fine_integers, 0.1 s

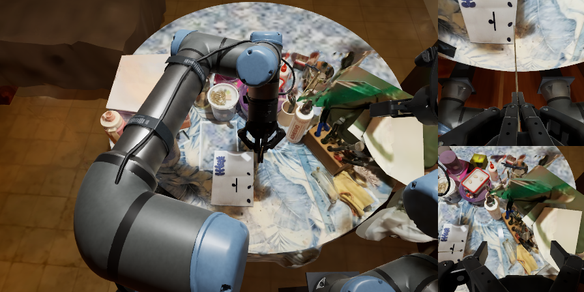R 381 -319 419, 48 2 -88, 2 -100 -1, 88. L 357 -45 242, -60 1 -80, 0 -100 -1, 3. Camera 32 58 940, 46 1 -89, -1 -100 -2
38105,-31942,41860,-30286,-328,-7761,8756,35724,-4470,24191,-29732,6,9938,257

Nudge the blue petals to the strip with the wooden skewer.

38107,-31945,41863,-30286,-328,-7762,8760,35723,-4410,23674,-29727,-5,9950,0
